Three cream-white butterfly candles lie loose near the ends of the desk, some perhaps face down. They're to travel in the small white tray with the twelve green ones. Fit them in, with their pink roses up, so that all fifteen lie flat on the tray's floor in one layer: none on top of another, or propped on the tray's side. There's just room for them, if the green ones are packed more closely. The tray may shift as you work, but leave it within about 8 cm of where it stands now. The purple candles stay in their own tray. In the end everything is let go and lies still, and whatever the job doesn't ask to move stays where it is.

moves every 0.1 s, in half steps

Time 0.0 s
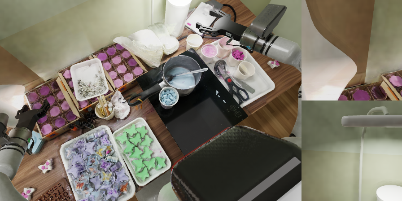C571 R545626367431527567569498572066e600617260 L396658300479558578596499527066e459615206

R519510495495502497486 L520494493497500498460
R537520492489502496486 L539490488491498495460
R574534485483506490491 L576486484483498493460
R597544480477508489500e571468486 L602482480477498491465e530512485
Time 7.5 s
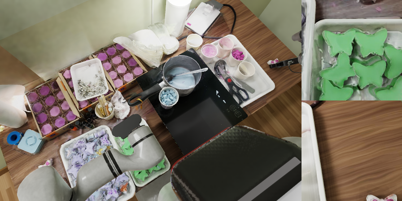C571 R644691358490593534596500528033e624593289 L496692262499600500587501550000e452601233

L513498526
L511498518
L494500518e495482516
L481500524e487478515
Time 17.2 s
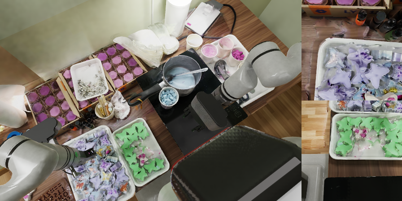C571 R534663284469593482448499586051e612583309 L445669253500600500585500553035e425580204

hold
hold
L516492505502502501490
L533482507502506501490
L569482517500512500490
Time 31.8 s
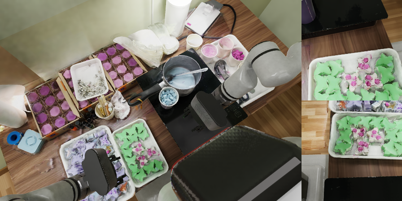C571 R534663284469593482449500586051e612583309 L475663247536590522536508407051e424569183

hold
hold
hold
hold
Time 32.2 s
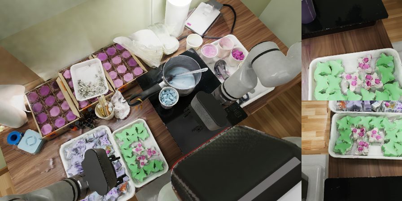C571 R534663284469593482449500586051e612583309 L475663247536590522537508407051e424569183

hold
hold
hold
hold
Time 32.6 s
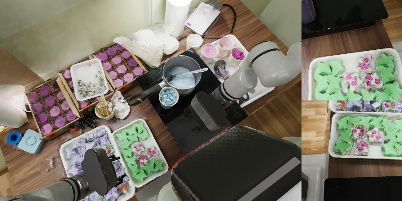C571 R534663284469593482449500586051e612583309 L475663247536590522537508407051e424569183

hold
hold
hold
hold
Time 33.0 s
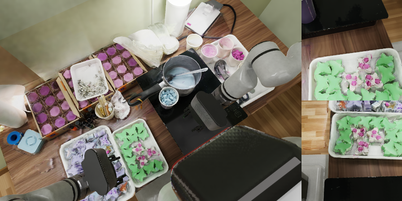C571 R534663284469593482449500586051e612583309 L475663247536590522537508407051e424569183

done
